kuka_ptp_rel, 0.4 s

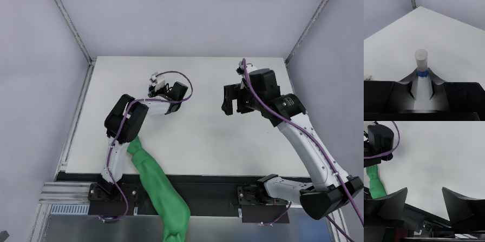R joints 24 69 76 -52 -1 10, 278 -168 268, 67 32 -67, 32 -94 -13, 88. L joints -34 124 78 -3 -73 -44, 468 187 77, 69 70 -20, 70 -71 -9, 21. Camera -176 12 933, 49 2 -87, 2 -100 -1

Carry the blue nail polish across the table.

R: PTP_REL {A1 -2.66, A2 5.06, A3 3.03, A4 -3.51, A5 0.23, A6 0.47}
R: GRIP(78.1)
L: PTP_REL {A1 -5.02, A2 -0.21, A3 -2.54, A4 7.69, A5 1.92, A6 5.42}
L: GRIP(0.0)
